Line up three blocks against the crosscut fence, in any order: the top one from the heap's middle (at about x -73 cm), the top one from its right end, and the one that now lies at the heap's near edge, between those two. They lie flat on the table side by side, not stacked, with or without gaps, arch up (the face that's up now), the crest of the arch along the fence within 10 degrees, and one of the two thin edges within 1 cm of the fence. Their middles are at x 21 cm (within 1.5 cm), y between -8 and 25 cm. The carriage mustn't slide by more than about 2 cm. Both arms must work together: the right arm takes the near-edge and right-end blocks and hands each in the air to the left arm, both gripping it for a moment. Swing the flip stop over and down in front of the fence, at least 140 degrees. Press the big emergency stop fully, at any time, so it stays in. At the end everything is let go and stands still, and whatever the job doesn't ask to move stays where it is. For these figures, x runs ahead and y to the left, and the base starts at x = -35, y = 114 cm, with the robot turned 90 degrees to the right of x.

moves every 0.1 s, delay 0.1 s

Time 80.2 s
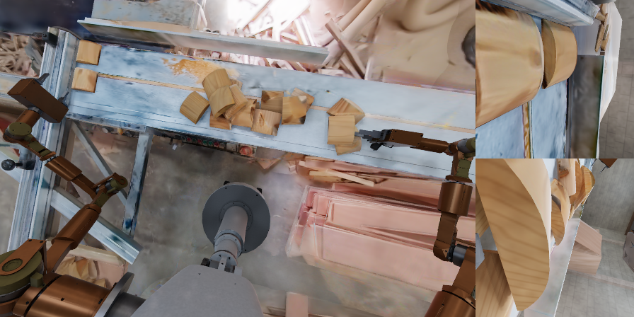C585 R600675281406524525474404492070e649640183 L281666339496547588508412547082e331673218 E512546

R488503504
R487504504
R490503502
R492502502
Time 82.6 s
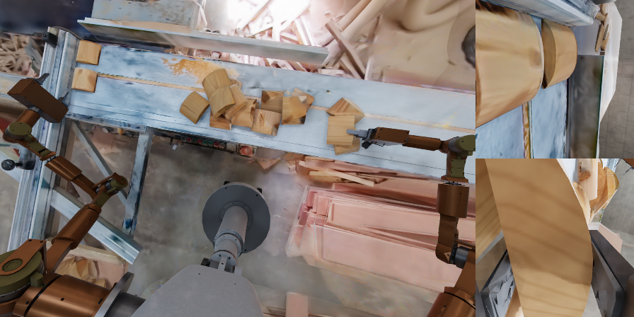C585 R594677283410536525462408496028e650639182 L281666339496547588508412547082e331673218 E512546

R501486500
R502486500
R502486500
R501488500
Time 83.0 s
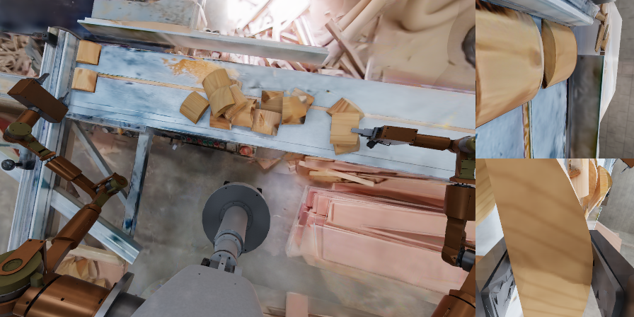C585 R595672283410536525462408496028e652637181 L281666339496547588508412547082e331673218 E512546

R499488500
R499487500
R499486500
R499486501
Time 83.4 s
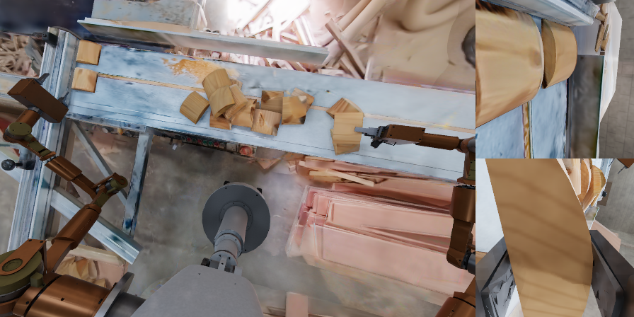C585 R595666282410536525462408496028e654635181 L281666339496547588508412547082e331673218 E512546

R498486501
R498485501
R499487500
R500494500
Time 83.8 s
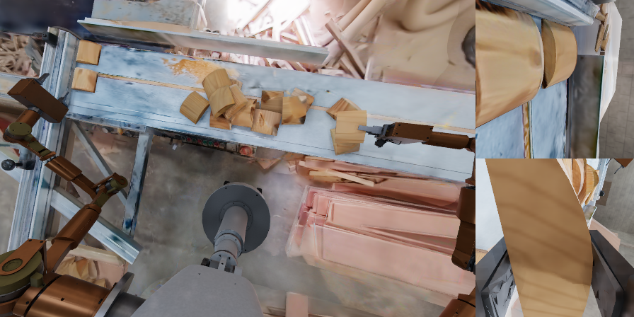C585 R594660283410536525462408496028e655633180 L281666339496547588508412547082e331673218 E512546

hold
hold
hold
R492499505500500501490e497503504
R470500517501501505490e486512514
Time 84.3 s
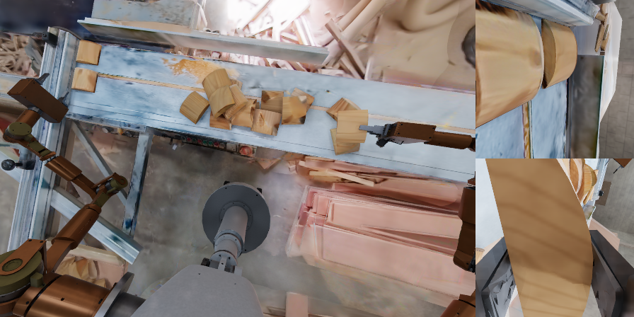C585 R594659283410536525462408496028e654633182 L281666339496547588508412547082e331673218 E512546

R442499531502501509490e471523526
R414497539502500513490e455530538
R391490543502500516490e441533544
R374483540502500518490e428533546
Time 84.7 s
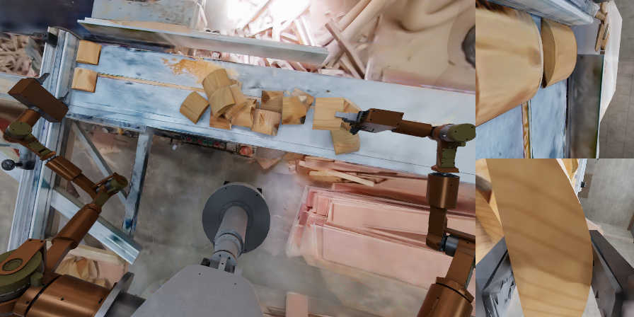C585 R567658297406521528476403494028e640642192 L281666340496547588509412547082e331673218 E512546

R363476532500499519490e419529544
R360469522499498519490e413522540
R362465511498497517490e412516532
R374464499497497515490e418510524
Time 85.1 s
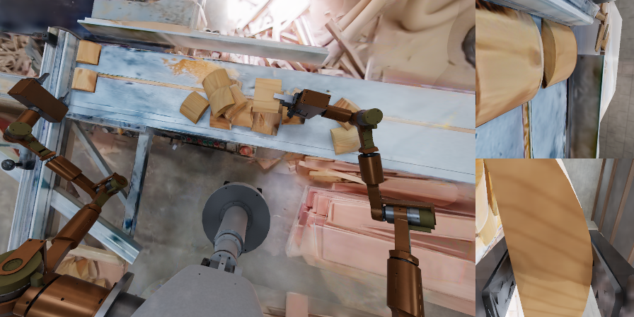C585 R509647310404496527503400495028e607653209 L281666340496547588509412547082e331673218 E512546

R393466491497497512490e430505515
R420473490497498509490e446502508
R453484492498499505490e468501504
R483494496e488500501
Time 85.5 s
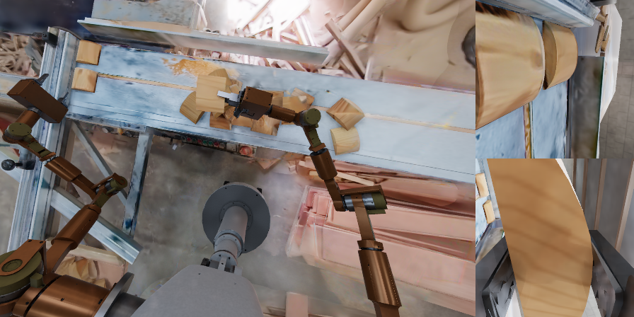C585 R467634306405481524519402499028e580656216 L280666339495547588508412547082e330673218 E512546

R497499499
hold
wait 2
L512497504501502500500e502501501
L542488515503509498500e505500505
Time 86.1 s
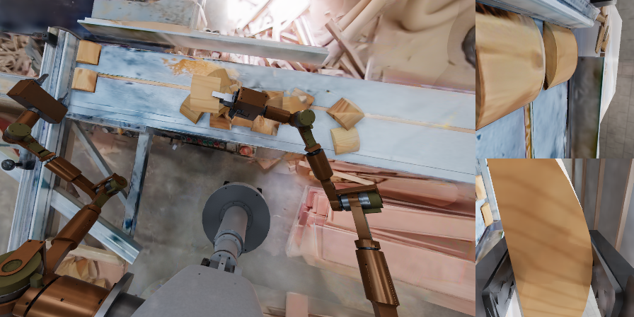C585 R465634306405481524520402500028e577656216 L281666339496547588509412547082e331673218 E512546

L582477525505518496500e508499510
L619466527507526495500e511499514
L649459519507532494500e514498517
L669454502507537493500e516497519
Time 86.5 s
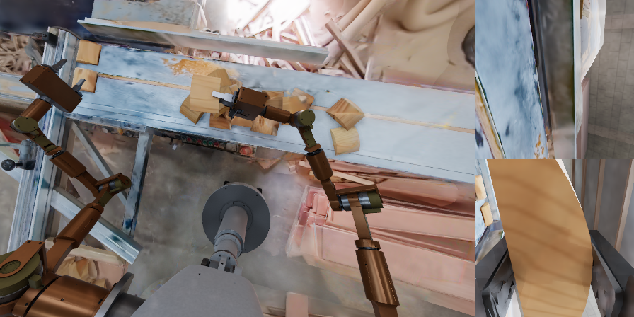C585 R465634306405481524520402500028e577656216 L321655349526539588516408536082e334673221 E512546

L600473495505523496500e510498511
L600474481504524497500e511498511
L648461457505536495500e517496517
L595474468504523496500e512498511
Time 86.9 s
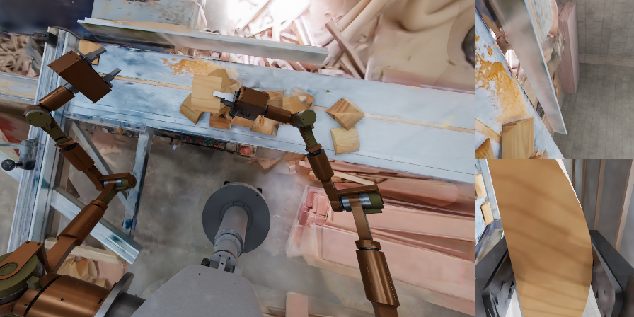C585 R466634306405481525520402500028e578656216 L377640344565529570522404520082e339672228 E512546

L581479459503522497500e511498509
L609473432503532497500e515496514
L603474422503533497500e516496514
L571482436502525498500e512496511
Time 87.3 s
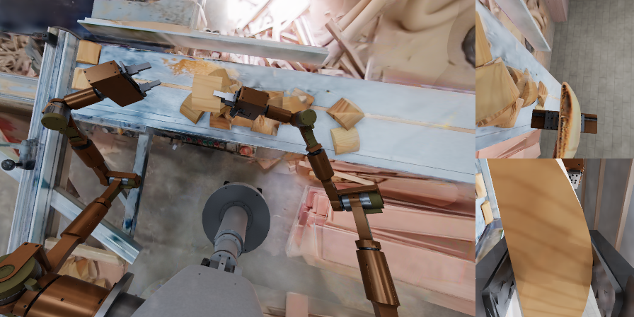C585 R466634307405481525520402500028e578656216 L423629320590522537522403506082e345670233 E512546

L539490461501514499500e507498506
L513497486500505500500e503499502
L502500498
hold
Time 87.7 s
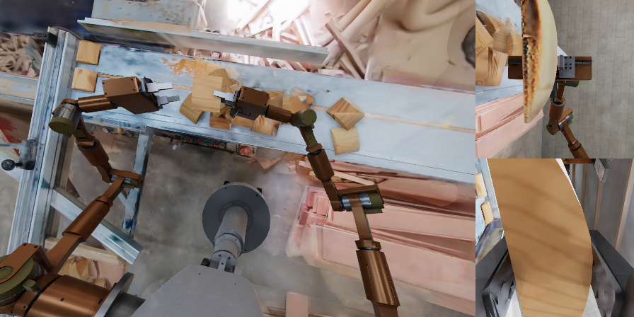C585 R466634307405481525520402500028e578656216 L438625306596521520521402500082e348669236 E512546

hold
hold
L505502501500500499493
L510505502501500499493
L512507502501500500495
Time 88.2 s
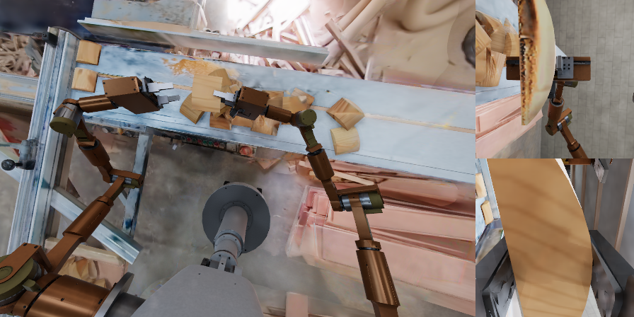C585 R466634307405481525520402500028e578656216 L439625307596520520520402500077e349670236 E512546

L512506502
Re493503497 L512505502500500500487
Re492503497 L512506502501500499493
L512506502501500499495
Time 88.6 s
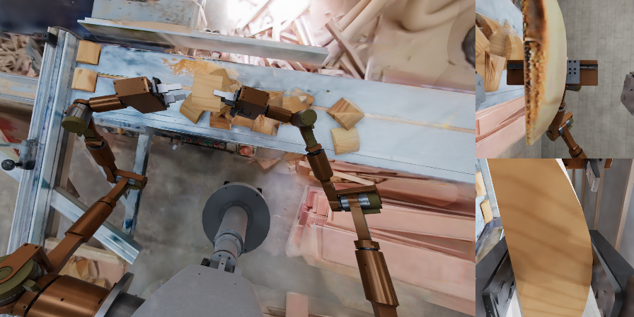C585 R466634307405481525520402499028e577656216 L444628308596520521520402499066e353671235 E512546

L511506502500500500494
L511504502
L513503503
L514503503
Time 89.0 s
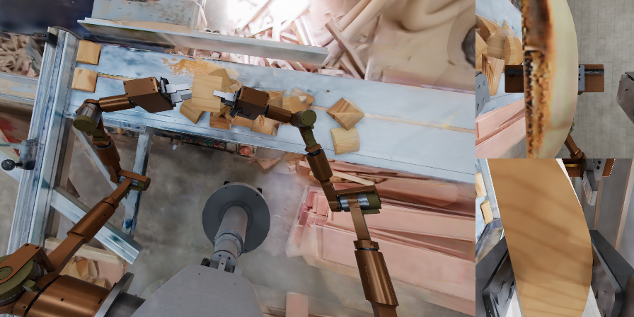C585 R466634307405481525520402500028e576656215 L448630309596519521520402499061e356671235 E512546

Re491503497 L513503502
Re491503496 L511502502
L509501501
L508501501
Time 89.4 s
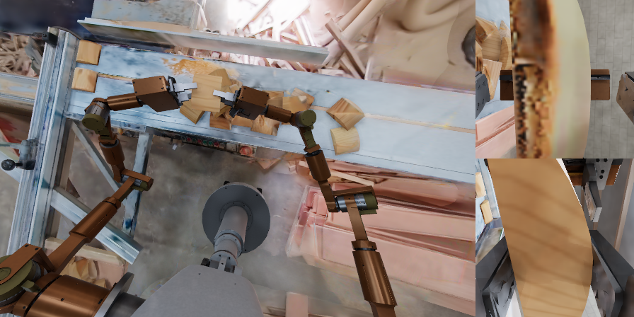C585 R466634307405481525520402500028e574657214 L454631310596519521520402499061e360671235 E512546

L505501501
hold
L500500500500500500493
L500500500500500500493
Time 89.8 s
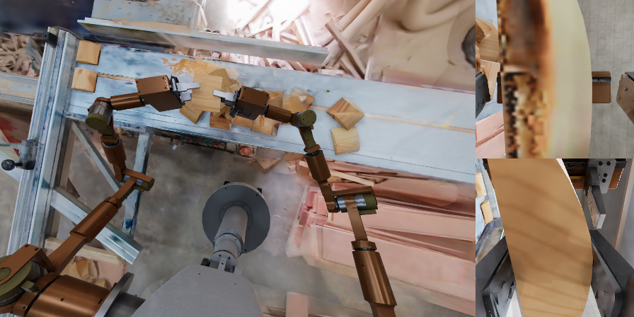C585 R466634307405481525520402500028e574657214 L455631310596519521520402499059e361671235 E512546

L500501500500500500487
L500500500500500500487
L500500500500500500487
L500500500500500500487
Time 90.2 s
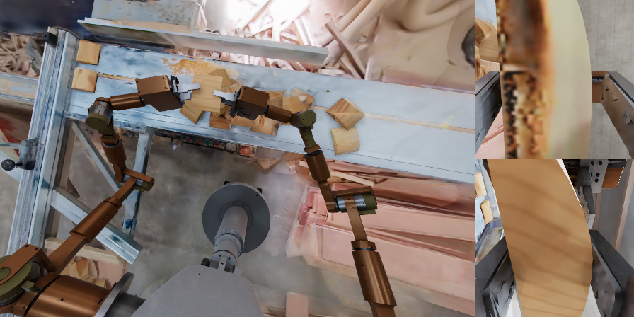C585 R466634307405481525520402500028e574657214 L455631310596519521520402499042e361671235 E512546

L500500500500500500487
L500501500500500500487
L500500500500500500487
L500500500500500500487
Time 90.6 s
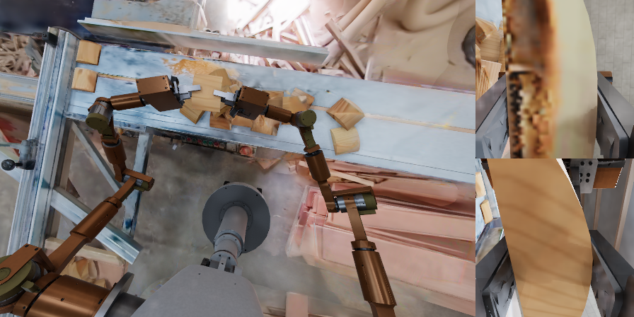C585 R466634307405481525520402500028e574657214 L455631310596519521520402499028e361671235 E512546

L500500500500500500493
L500500500500500500493
L500500500500500500493
hold
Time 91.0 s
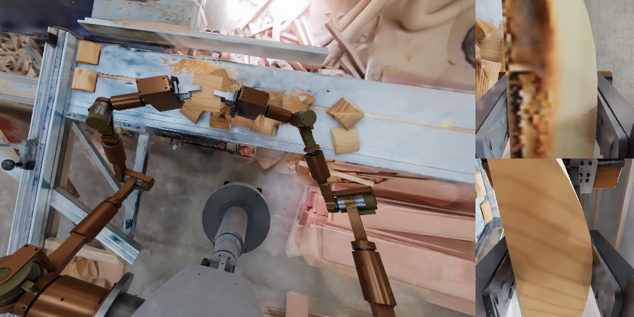C585 R466634307405481525520402500028e574657214 L455631310596519521520402499028e361671235 E512546

hold
hold
R501500500500500500525
R501500500500500500525
R500501500500500500509
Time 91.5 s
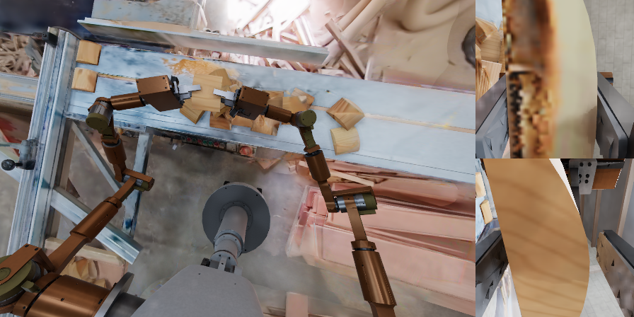C585 R466634307405481525520402500047e574657214 L455632311596520521520402499028e361671235 E512546

hold
hold
hold
R504495499500500500533 L499495500
R508491498500500500533 L497490499
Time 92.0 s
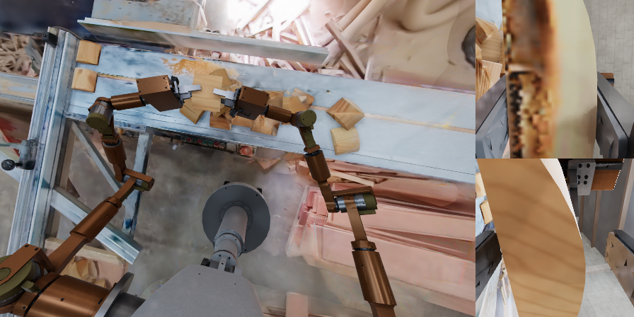C585 R466633306405480525520402500062e574657214 L455632311596520521520402499028e361671236 E512546

R508490497500500500512 L496488499
R509491498e502502497 L496488500
R509491498e501503497 L496488500
R509491498 L496488500
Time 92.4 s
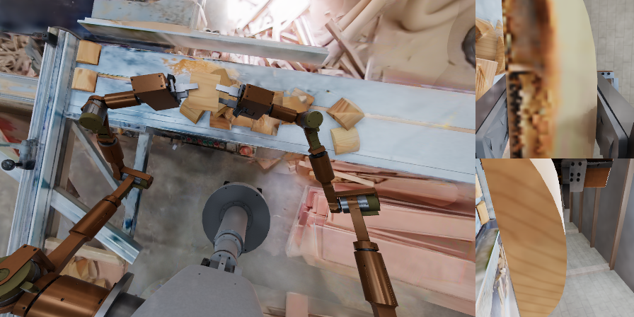C585 R470628306405480525520402500085e577658214 L454627310596520520521402499028e360670238 E512546

R510490498 L497488499
R506494499 L498492499
R502499500 L499498500
hold
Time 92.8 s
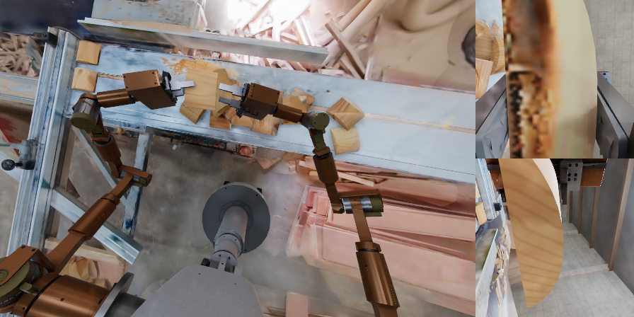C585 R472625304405480524520402500085e579658213 L453623310596520520521402499028e359669240 E512546

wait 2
L490506508498497500490e495502496
L462524529494487501490e481507485
L423547551489475502490e464512469
L381568562486466503490e449514455
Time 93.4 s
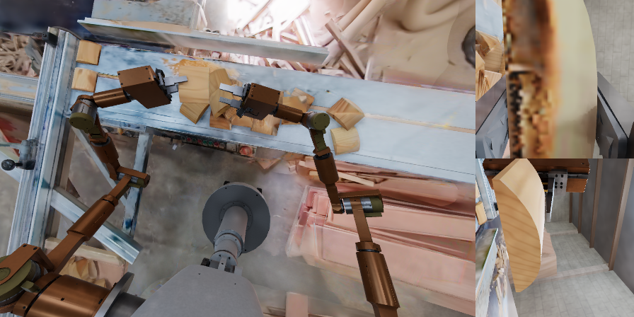C585 R473625304405480525520402500085e579658213 L442629318592521532520402507028e354670236 E512546

L343578558486459505490e439510444
L401548528492476504490e462504465
L386546515493475506490e460499461
L320554513491461509490e443493442
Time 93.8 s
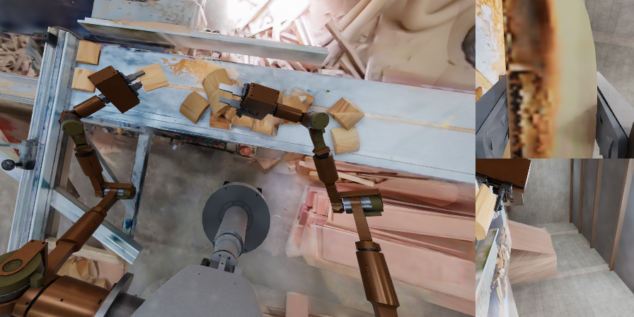C585 R472625304405480524520402500085e579658213 L389654337567534567515407532028e334673217 E512546

L377536503494475508490e462494462
L381523487497477508490e465489460
L336517476498468512490e453481447
L395508482498481509490e470486468
